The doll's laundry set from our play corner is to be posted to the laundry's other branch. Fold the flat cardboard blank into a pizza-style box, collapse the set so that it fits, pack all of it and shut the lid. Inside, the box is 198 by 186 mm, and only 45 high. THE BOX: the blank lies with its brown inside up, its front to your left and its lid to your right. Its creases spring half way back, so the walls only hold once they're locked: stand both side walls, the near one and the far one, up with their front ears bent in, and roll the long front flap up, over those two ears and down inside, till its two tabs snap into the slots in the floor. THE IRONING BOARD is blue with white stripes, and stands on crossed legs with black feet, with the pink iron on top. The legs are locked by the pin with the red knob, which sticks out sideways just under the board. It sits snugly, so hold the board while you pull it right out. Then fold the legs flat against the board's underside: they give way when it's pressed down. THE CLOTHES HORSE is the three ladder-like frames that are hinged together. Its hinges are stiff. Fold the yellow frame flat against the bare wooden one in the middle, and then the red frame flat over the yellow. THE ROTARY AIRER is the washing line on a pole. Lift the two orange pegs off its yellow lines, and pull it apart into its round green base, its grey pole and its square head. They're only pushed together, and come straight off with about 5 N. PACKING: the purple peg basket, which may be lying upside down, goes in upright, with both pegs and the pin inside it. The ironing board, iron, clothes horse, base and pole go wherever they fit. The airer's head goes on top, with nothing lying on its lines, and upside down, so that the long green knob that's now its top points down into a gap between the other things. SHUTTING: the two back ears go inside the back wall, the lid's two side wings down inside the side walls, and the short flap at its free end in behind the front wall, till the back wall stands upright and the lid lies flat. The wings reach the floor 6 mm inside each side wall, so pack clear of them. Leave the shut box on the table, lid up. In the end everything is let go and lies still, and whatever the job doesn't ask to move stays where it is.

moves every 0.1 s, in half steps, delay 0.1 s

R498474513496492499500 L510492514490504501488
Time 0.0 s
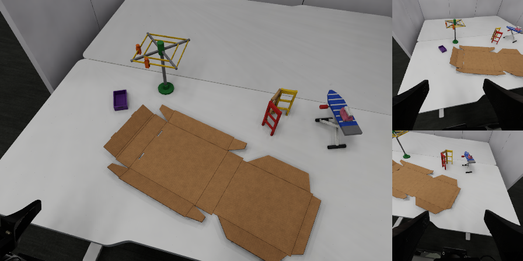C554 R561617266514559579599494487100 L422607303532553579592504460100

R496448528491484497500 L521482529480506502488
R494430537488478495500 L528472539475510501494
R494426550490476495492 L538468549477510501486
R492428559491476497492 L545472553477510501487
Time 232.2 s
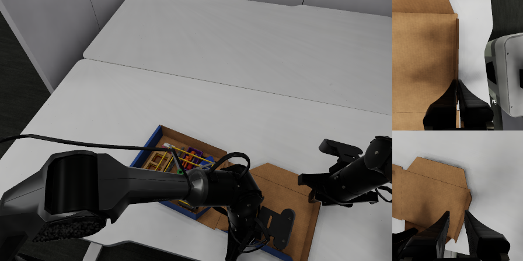C554 R569652318483598509596518480027 L528663299516598492455500410003

R467502489506472519500 L441502478500530500499
R467506487503472518500 L439502483500528500499
R464510486504470520500 L429502486500530500499
R468510484501474518500 L436504490500526500499
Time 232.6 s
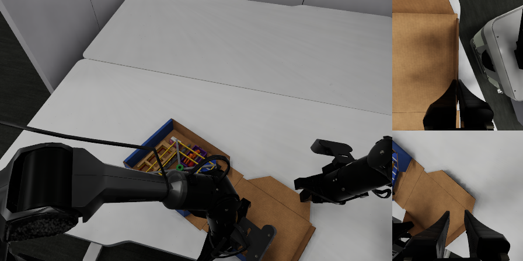C554 R563651319470595511595530502027 L516663294514598489435500424003

R464512484502470520500 L433504493501526502499
R457512483502466522500 L428504496499528502499
R451512483504460526500 L429504498499526502499
R449512484504458528500 L435504500499522502499
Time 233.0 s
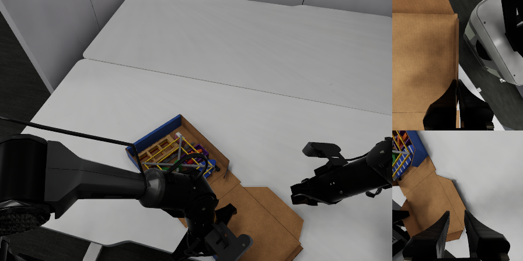C554 R557652318460591509590538519027 L505663293511598486422500438003

R450510486507458529500 L458502500498512501499
R453508489507458529500 L477502499
R465512494504466526500 L489502499
R476514497501474523500 L493502498
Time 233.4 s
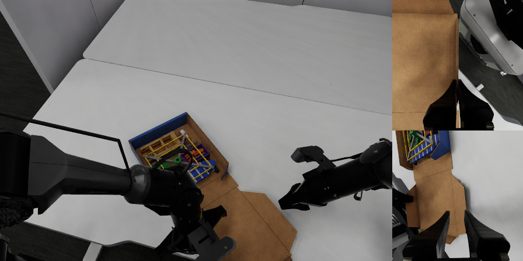C554 R550654317446584502577549540027 L500663293511598485416501446003

R489520497496486520500 L491502498
R498520499493492519500 L493502498
R502520499493496517500 L493502498
R504516499492498515500 L494502500
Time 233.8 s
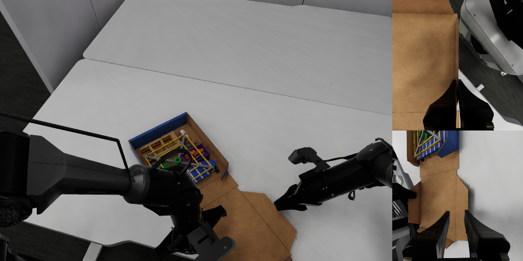C554 R548656317440580497570555546027 L499663293511598485416501446003

R501514498494498514500 L496502499
R501514496493498512500 L496502499
R501514498493498512500 L496502499
R501510496493498512500 L496502499
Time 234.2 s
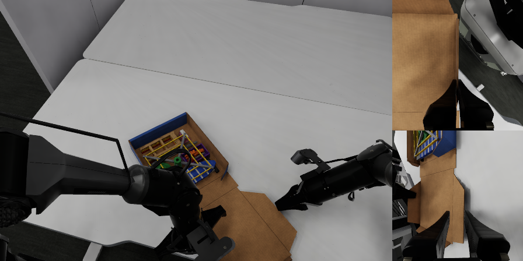C554 R549659318436576494567560544027 L499663293511598485416501446003

R498506494495498510500
R496500493496498507500
R496498493498498507500
R496498493498498507500
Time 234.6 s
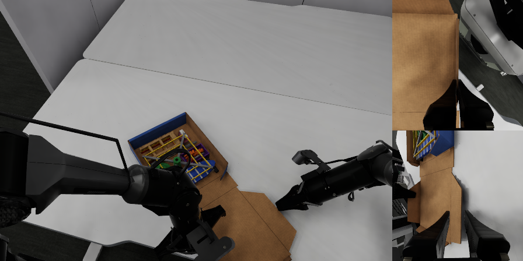C554 R550661318434575493565562543027 L499663293511598485416501445003

R496500493498498507500
R496500495
R497500497
hold
